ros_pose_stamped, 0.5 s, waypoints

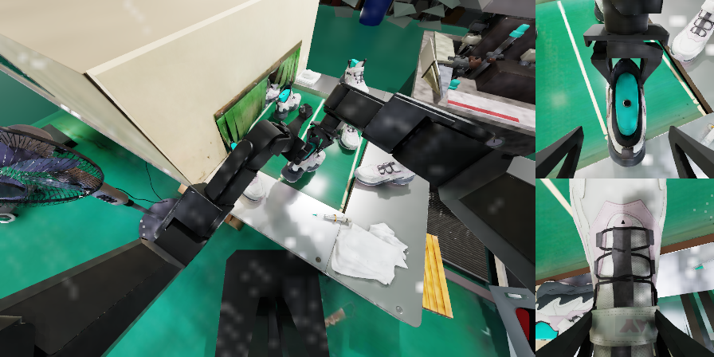R 615 -151 158, -29 37 -88, -78 -62 0, 47. L 554 -75 246, 47 -58 -67, -78 -63 0, 79. Base. Camera 219 25 616, 49 0 -87, 0 -100 0
right_pose: {position: {x: 0.6146, y: -0.1515, z: 0.1583}, orientation: {x: -0.874, y: 0.422, z: 0.218, w: 0.105}}
right_gripper: {position: 0.0474}
left_pose: {position: {x: 0.5543, y: -0.0746, z: 0.2457}, orientation: {x: 0.823, y: -0.396, z: 0.368, w: 0.174}}
left_gripper: {position: 0.0787}
base: {forward: 0.0000, left: 0.0000, turn_left: 0.000}

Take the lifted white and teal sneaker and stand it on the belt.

right_pose: {position: {x: 0.6146, y: -0.1515, z: 0.1583}, orientation: {x: -0.873, y: 0.423, z: 0.219, w: 0.104}}
right_gripper: {position: 0.0243}
left_pose: {position: {x: 0.5845, y: -0.0986, z: 0.1896}, orientation: {x: 0.826, y: -0.395, z: 0.366, w: 0.167}}
left_gripper: {position: 0.0795}
